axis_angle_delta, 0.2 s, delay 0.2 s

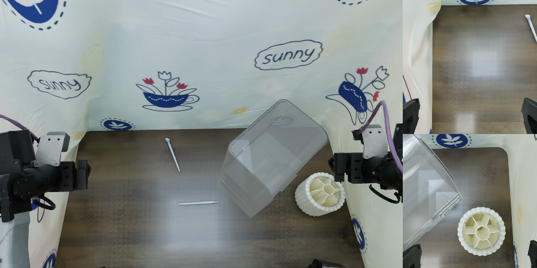R 275 -358 326, 49 -1 -87, 0 -100 2, 90. L 274 354 321, 47 0 -88, 0 -100 0, 90. Camera 60 40 938, 45 -3 -89, -3 -100 2

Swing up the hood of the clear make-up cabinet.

right position: -0.3 1.0 -2.0; rotation: 0.23 -0.50 0.84 7.4
left position: 0.0 -3.9 -1.7; rotation: -0.53 -0.39 -0.75 4.7; gripper: 2.9
